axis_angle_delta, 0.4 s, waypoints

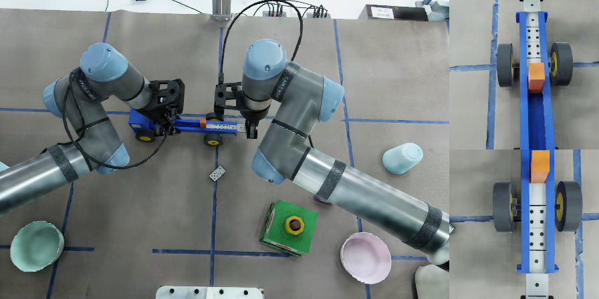R 541 -95 55, 1 0 -100, 100 -3 1, 22. L 549 115 42, 0 -34 -94, -100 1 -1, 33. Camera 195 -22 807, 35 0 -94, 2 -100 1

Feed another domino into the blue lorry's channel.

right position: 0.1 0.7 -0.1; rotation: -0.52 0.40 -0.76 0.2; gripper: 0.0
left position: 0.0 0.0 0.0; rotation: 0.08 0.28 -0.96 1.0; gripper: 0.0
